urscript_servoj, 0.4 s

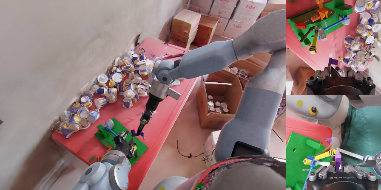R joints -74 -39 23 116 -50 41 38, 333 -171 235, 0 73 -69, -26 66 70, 14. L joints -57 -54 74 -129 120 -36 -12, 345 -128 274, 28 -67 -69, 77 -27 58, 35. Camera 149 61 906, 34 -50 -80, -82 -57 0
servoj([-1.2838, -0.6865, 0.3982, 2.0283, -0.8714, 0.7118, 0.6573]) # right
rq_move(220) # right
servoj([-0.9991, -0.9359, 1.2955, -2.2597, 2.1025, -0.6260, -0.2110]) # left
rq_move(169) # left

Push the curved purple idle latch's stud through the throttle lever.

servoj([-1.3078, -0.7912, 0.3518, 2.0310, -0.8549, 0.6388, 0.7374]) # right
rq_move(255) # right
servoj([-1.0906, -1.0635, 1.4261, -2.2392, 2.1707, -0.5632, -0.1828]) # left
rq_move(166) # left
